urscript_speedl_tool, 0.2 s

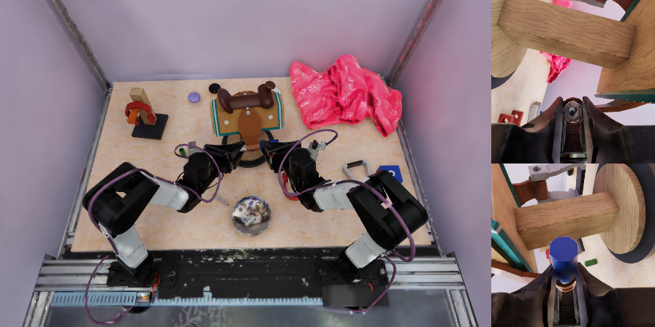R 39 820 522, -35 26 90, 6 96 -26, 22. L -42 825 520, 47 19 86, -8 -96 25, 19. Camera 951, -3 87 49, 100 3 0

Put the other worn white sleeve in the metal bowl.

speedl(in_tool([0.030, 0.003, -0.007, -0.02, -0.02, 0.00]), a=5) # right
rq_move(231) # right
speedl(in_tool([0.001, 0.002, 0.004, 0.00, 0.00, 0.00]), a=5) # left
rq_move(233) # left
